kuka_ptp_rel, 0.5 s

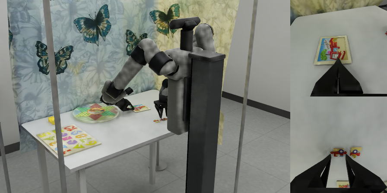R joints -74 46 -111 -116 -39 -1 -49, 241 -101 25, -1 -1 -100, 19 98 -1, 40. L joints -31 20 -47 -64 6 -14 -62, 461 -40 16, -14 -82 -55, -98 21 -6, 0. Camera -1113 1165 818, 72 -60 -34, -64 -77 0

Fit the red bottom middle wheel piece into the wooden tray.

R: PTP_REL {A1 0.18, A2 -0.01, A3 -0.47, A4 -0.19, A5 -0.41, A6 0.61, A7 0.21}
R: GRIP(41.4)
